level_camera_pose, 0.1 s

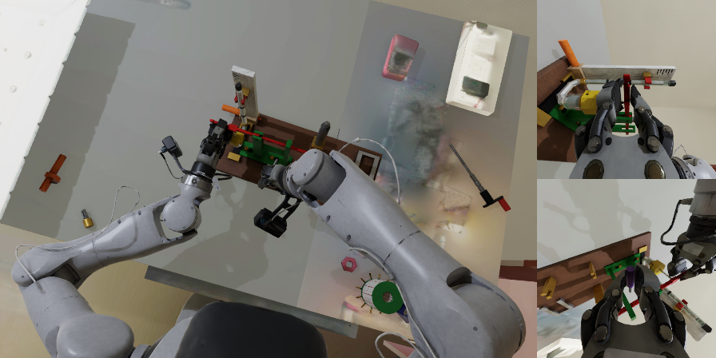R -2 861 183, -42 89 16, -80 -45 40, 13. L -116 858 324, 34 3 94, 1 -100 3, 10. Camera 1031, 0 98 21, 100 0 0
R500715296458589516420455540013 L471714331534503594501400503010

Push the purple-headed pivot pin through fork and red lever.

R492714298456589515418454534000 L471714331534503594501400503000
